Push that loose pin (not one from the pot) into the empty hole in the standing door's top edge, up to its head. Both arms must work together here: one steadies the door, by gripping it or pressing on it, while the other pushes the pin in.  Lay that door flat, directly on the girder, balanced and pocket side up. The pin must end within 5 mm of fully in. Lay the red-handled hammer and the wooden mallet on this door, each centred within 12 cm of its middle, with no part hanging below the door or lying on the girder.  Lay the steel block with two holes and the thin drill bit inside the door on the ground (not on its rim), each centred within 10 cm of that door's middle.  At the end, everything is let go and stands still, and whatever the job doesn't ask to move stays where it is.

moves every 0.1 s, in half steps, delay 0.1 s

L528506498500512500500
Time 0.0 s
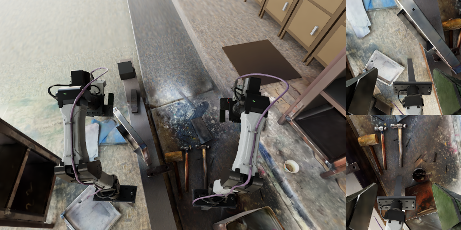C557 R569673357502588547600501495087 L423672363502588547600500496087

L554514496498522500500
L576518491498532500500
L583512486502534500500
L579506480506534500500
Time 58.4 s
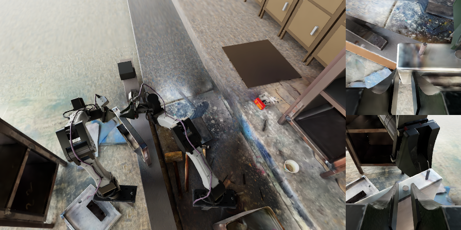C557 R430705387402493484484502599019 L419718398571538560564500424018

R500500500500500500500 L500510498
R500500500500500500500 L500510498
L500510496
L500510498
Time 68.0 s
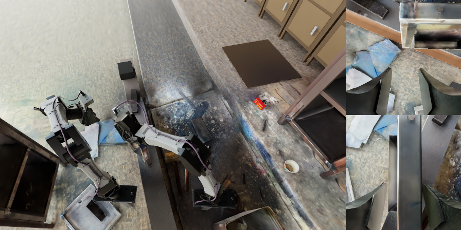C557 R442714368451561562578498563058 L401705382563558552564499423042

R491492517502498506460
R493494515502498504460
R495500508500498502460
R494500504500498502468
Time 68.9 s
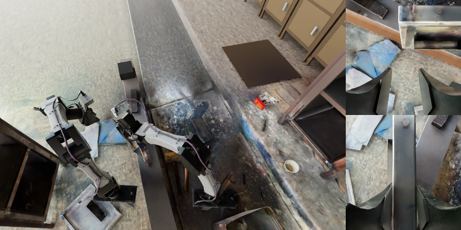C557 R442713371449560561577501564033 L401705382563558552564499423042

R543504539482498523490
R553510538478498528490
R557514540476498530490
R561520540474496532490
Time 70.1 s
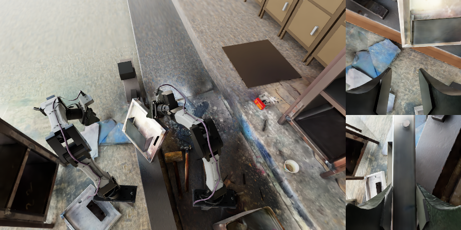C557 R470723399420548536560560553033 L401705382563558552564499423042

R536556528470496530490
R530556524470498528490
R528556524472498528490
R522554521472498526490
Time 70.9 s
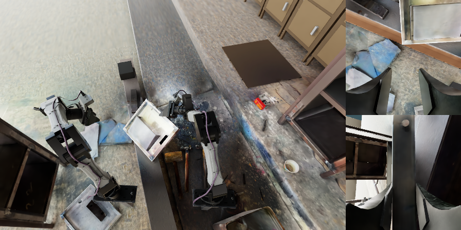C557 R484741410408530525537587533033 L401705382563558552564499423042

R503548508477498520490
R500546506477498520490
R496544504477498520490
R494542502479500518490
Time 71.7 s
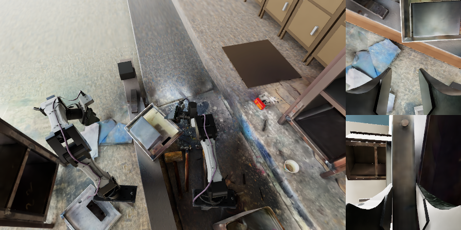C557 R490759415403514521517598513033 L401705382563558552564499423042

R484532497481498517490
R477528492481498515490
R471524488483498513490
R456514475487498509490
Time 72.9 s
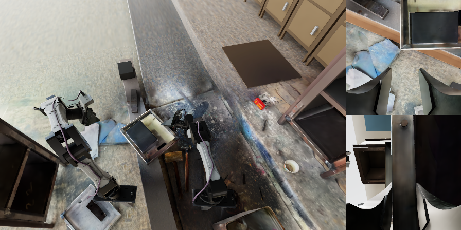C557 R483772409403504525504600500033 L401705382563558552564499423042

R434488447494488500490
R434488445494488500490
R434488447494486500490
R436494446494486500490
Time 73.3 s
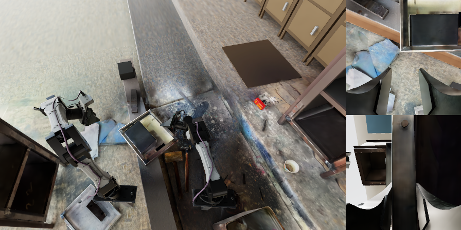C557 R482772408404503527503600500033 L401705382563558552564499423042

R436500446494484502490
R440504446492484503490
R448506450492484503490
R455506455494486502490
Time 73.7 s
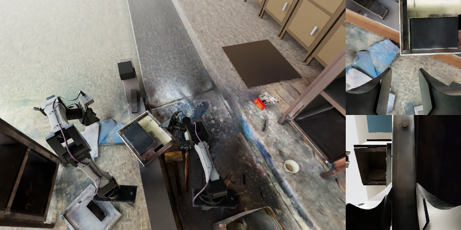C557 R479772407404502526502600500033 L401705382563558552564499423042

R455504455494486502490
R455504455494486500490
R457504455494484500490
R457504455494484500490
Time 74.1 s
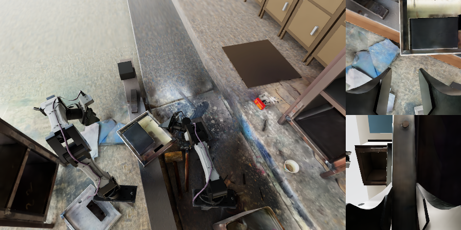C557 R479772406404501527501600500033 L401705382563558552564499423042

R459506459494486500490
R472504466494488498490
R488506477494492498490
R503506490494496498490
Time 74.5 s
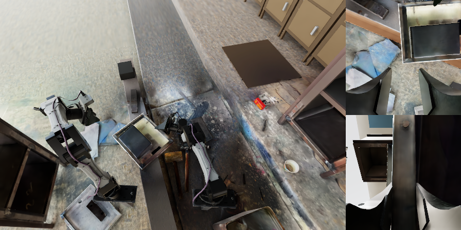C557 R472772402402500522500600500033 L401705382563558552564499423042

R510506493494496498490
R510506493494496498490
R510506493494496498523
R510506493494496498523
R510506493494496498521
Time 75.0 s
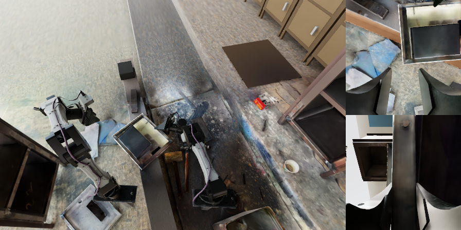C557 R472772400402500519500600500043 L401705382563558552564499423042

R513502513496506498500
R518500527496512498500
R514500527498512498500
R512498527498512500500
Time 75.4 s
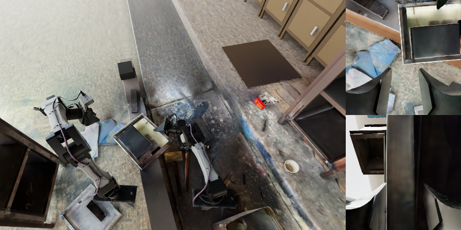C557 R471772397401501514501600498055 L401705382563558552564499423042

R531498538498510500500
R545498547498510500500
R556498554498508500500
R556498554496504498500
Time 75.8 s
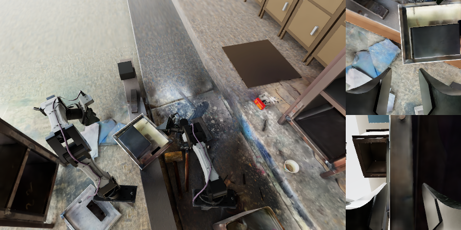C557 R476772402402501519500600498055 L401705382563558552564499423042

R542508555484510497500
R528520554470514494500
R516528555459522493495
R512530561453528491495
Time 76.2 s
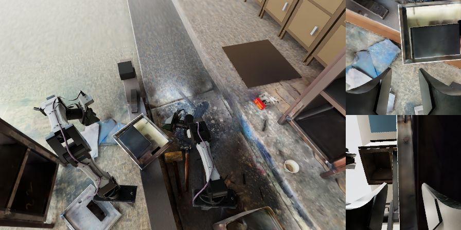C557 R484771411403503525501600492054 L401705382563558552564499423042

R515528569453534489494
R521520577455536489500
R526514582457538489500
R528504584461540487500
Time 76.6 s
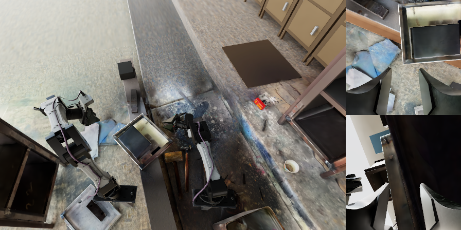C557 R486779417408516536504595468048 L401705382563558552564499423042

R530500580463540487495
R532496578463538485495
R533488576467538484495
R537482576469538482500
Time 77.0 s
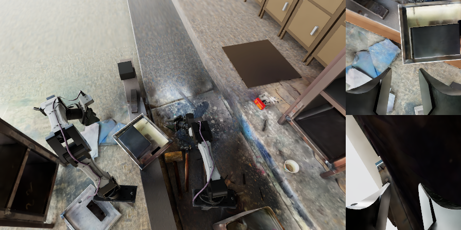C557 R492787424418534547503584446044 L401705382563558552564499423042

R541482569469538480500
R543484565469536480500
R548486557468536478494
R550488551468536478494
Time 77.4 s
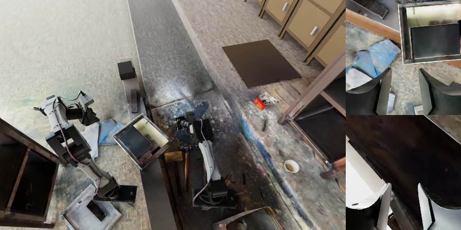C557 R498793429431551551501571430042 L401705382563558552564499423042

R555490540468534476494
R557488536468534474500
R560486528468534474500
R564484524468534472500
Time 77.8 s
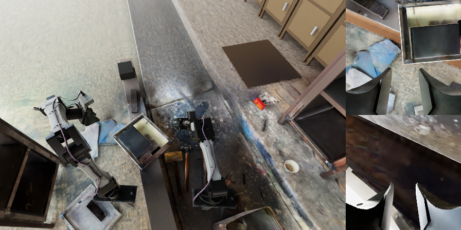C557 R506799430446569549497556417035 L401705382563558552564499423042

R565480515468532470495
R569480509468530468495
R570476499468530468494
R574474493468528466500
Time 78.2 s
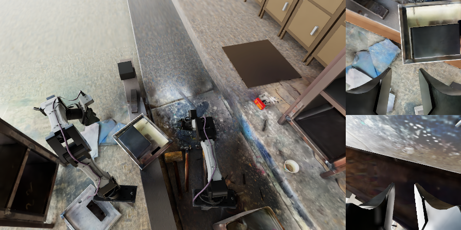C557 R515803428464584541491540409031 L401705382563558552564499423042

R577470483465528464495
R579468476465526462500
R580462468465526462495
R581460460465524460500
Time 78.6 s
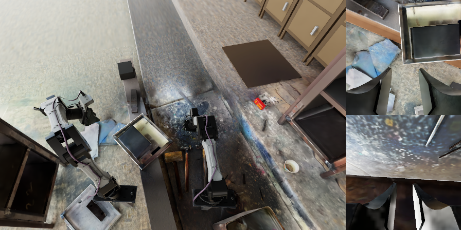C557 R526805423482594528485526405025 L401705382563558552564499423042

R583470454465522460500
R585480452465520458500
R564478465474514468500
R546500477480510475500
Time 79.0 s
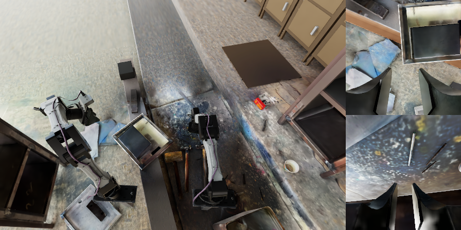C557 R536805416501599513479513403023 L401705382563558552564499423042

R533520480485506483500
R525536480487504485500
R522546468485504487500
R519556461483504489500
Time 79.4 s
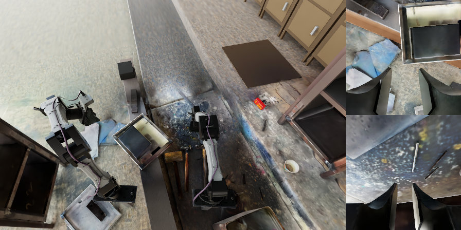C557 R540805417507599512477513404023 L401705382563558552564499423042

R516550467485502491500
R512542477487502493500
R511534481490502495500
R511532481490502495500
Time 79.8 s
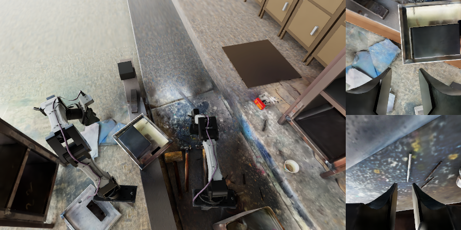C557 R541811415509599509477511403023 L401705382563558552564499423042

R512532477490502495500
R510534477490502495500
R510534477490502495500
R511526481492502495500
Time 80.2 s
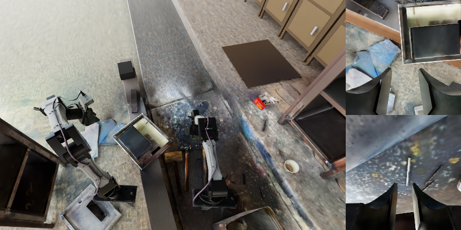C557 R541814415509599509476510403023 L401705382563558552564499423042

R511520483492500495500
R509514483492500495500
R509514485492500495500
R509514481492500495500
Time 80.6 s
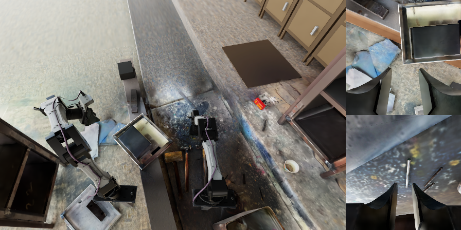C557 R541815415509599509476511403023 L401705382563558552564499423042

R511516481492500495500
R508514477490500495500
R507512481492500495500
R505504488494500496500
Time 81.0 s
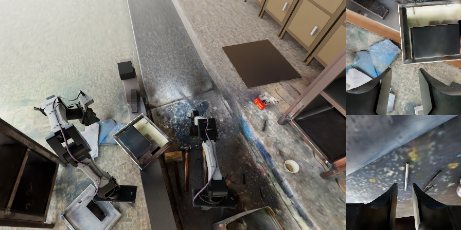C557 R542817414510599507476509403023 L401705382563558552564499423042

R502498494
hold
hold
R498498504
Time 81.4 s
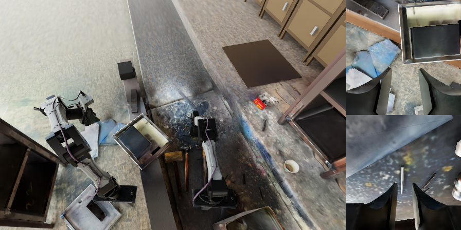C557 R542817412512599504476507403023 L401705382563558552564499423042

R498498504
R498498504
hold
hold
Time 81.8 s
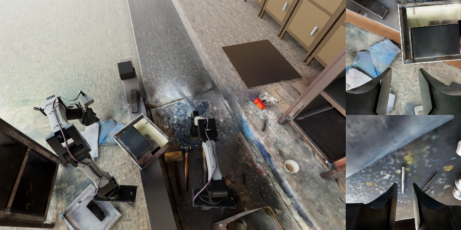C557 R542817413512599504476507403023 L401705382563558552564499423042

R498506502502502500500
R496514506502504502500
R497522508
R496528506500506502500
R496528498
R496528494
